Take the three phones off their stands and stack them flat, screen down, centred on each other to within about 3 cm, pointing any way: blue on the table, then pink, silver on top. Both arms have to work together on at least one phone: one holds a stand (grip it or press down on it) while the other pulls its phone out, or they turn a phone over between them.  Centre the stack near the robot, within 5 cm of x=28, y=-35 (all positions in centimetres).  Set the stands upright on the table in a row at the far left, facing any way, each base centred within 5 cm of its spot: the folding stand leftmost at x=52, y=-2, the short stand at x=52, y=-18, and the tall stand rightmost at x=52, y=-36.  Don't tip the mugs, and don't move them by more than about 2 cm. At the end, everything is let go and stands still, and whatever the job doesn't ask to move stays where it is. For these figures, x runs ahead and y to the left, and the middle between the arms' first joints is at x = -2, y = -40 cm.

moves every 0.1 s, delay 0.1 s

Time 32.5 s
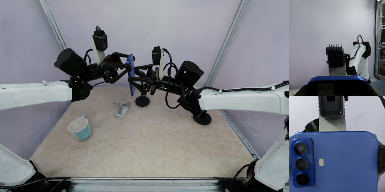C540 R490549334404473510511499599071 L493537335596474493493500400071

R506478497505501506490 L504514502495502504520
R507476497505501507490 L504514502495502504500
R512482497505501506490 L496514504496502504500
R518487496505501504490 L489516505496501504500
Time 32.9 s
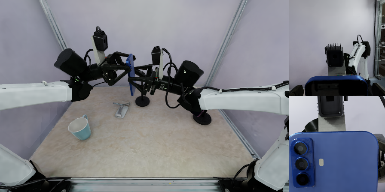C540 R490549334404474510511499599071 L493537334596474493492500400091

R518500497504501498490 L477512505496501503500
R518513496504500492490 L466504504
R512525496504500485490 L461486500
R506533495503499481490 L461471493503502499500
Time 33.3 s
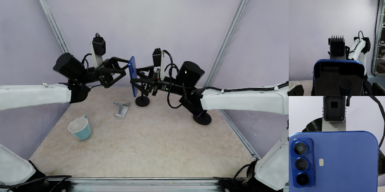C540 R492553336403479512512499599071 L487543338597478495493493400091

R503526494503498485490 L472471489504503499500
R501530495502498483490 L479473488504503499500
R500530496503498482490 L484476491503503499500
R501521496504498485490 L487478494503502499500
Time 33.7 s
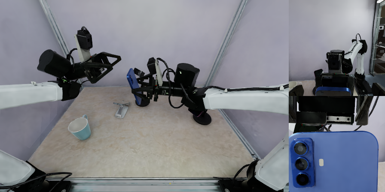C540 R491566336401500512512500599071 L479537337597477494492494401091

R499521498504498485490 L490480495503501499500
R497523500504498484490 L494484495503501499500
R496518501504498487490 L496486495503501499500
R495527503503498484490 L497487496504500499500
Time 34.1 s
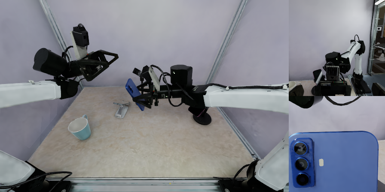C540 R491575336402518511511498599071 L477535336597477492491493401091

R494536504501498481490 L497487497504500499500
R494531502501498484490 L497487497504499499500
R493534500501498483490 L497488498503499499500
R492536498500498482490 L498493499
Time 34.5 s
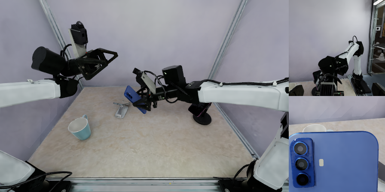C540 R491586339408537512512498599071 L476533336597477491490496401091

R491528498501497485490 L499498501
R491531499501497484490 L501502503
R493535500500498482490 L501504503
R493529500500498485490 L501503503
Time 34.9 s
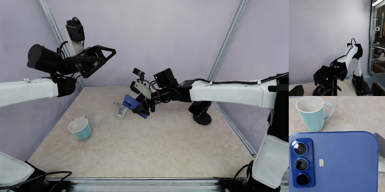C540 R489598340417554511511498599071 L476531335597477491491497400091

R493533499500498483490 L501502502
R494537498499498482490 L501502501
R494529498500498485490 L501502501
R494533498499498483490
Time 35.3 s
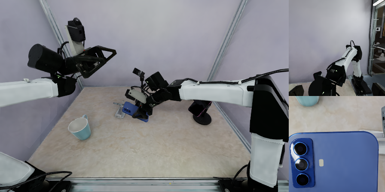C540 R487611341430571510511497599071 L476532335597477492491496400091

R495537498498498481490
R494530499499498484490
R496535497498498483490 L500500501
R500540495497498480490 L500499500500500499500
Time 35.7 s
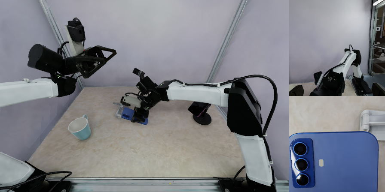C540 R486620342443582509511497599071 L476532335597477492491497400091

R500532496497498483490
R500534495497498484490 L499497500501500498500
R504534492497498486490 L499496500
R502525493498498490490 L499496500
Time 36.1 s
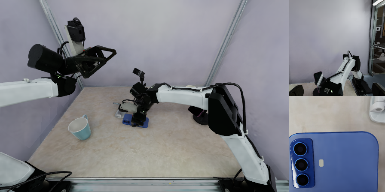C540 R486632343458591506510498599071 L476531335597477492491497400091

R501523493498498494490 L499496501501499498500
R499519493498498497490 L499496501
R497516494 L499495501
R497515494499498500490 L499495501
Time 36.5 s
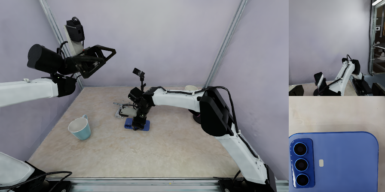C540 R488639342466594505510498599071 L476531335597476491491499400091

R496516494 L499494501500499497500
R497518494 L499493501501499497500
R498520493498498499490 L498493500501499497500
R499521492498498499490 L498493501501498497500
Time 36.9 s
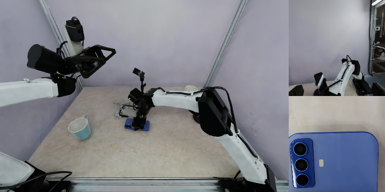C540 R488640343466594506510498599071 L476531335597476491491499400091

R498520492498498499490 L499493501500498497500
R498517492 L499493501500498497500
R497513492 L499493501500498497500
R497512492 L499493501
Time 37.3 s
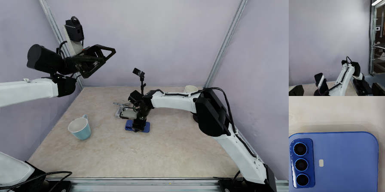C540 R488644343468595505510498599071 L475531335597476492491499400091

R497510492 L499494500
R497510492 L499495499
R498510492 L499496498
R498510491498498500490 L499497498
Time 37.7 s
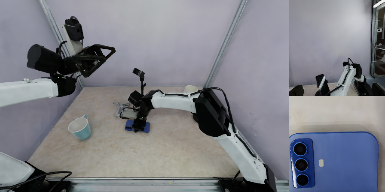C540 R488644343468594506510498599071 L475530336596474494493499400091

R498509492 L499497497
R498506494 L499498497
R498504496 L500498498
R499504496
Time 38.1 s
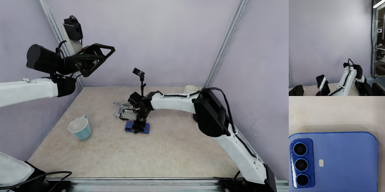C540 R488646342468594505509498600071 L475529335596473493493500400091

R500504496
R500504496
R500503496
R500504496
R500503497
R500503497
R500503497
R500504497499500500521
R501503497499500500521
